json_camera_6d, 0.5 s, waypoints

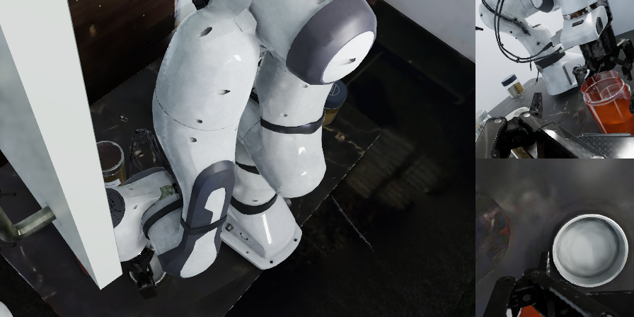R -193 230 978, 1 46 89, 35 83 -43, 88. L -408 113 852, 98 -1 18, 2 100 -4, 88. Camera 1004, 15 -50 -85
{"right": {"position": [-0.193, 0.230, 0.978], "rotation": [0.938, -0.313, 0.147, 0.345, 0.833, -0.432], "gripper": 0.088}, "left": {"position": [-0.408, 0.113, 0.852], "rotation": [0.178, -0.041, -0.983, 0.017, 0.999, -0.038], "gripper": 0.088}}

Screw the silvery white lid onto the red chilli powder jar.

{"right": {"position": [-0.193, 0.236, 0.992], "rotation": [0.939, -0.311, 0.147, 0.344, 0.834, -0.432], "gripper": 0.088}, "left": {"position": [-0.408, 0.114, 0.853], "rotation": [0.159, 0.470, -0.868, -0.074, 0.883, 0.464], "gripper": 0.088}}
